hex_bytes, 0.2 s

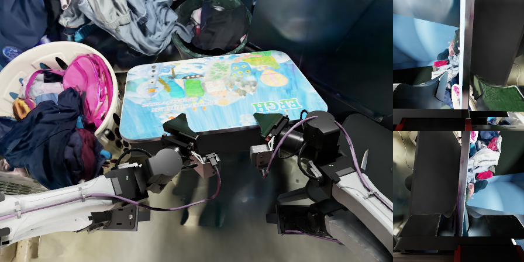R 137 676 256, -79 38 48, -11 -85 51, 20. L -62 649 231, 50 38 77, 3 89 -46, 60. Camera 1355, -4 95 32, 100 5 0

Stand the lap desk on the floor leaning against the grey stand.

7FE7FF7FC8077FF7FDFFF7DA80283E8098258074F7
